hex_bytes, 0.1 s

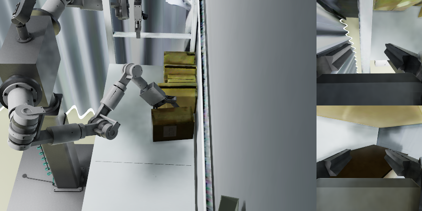R 70 1533 1307, 62 78 -10, 78 -62 5, 74. L -110 1392 1778, -1 100 -3, -2 -3 -100, 74. Camera 1615, 0 75 66, 100 0 0

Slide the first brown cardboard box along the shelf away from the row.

6ED8068698147738AC000800800800800800800000
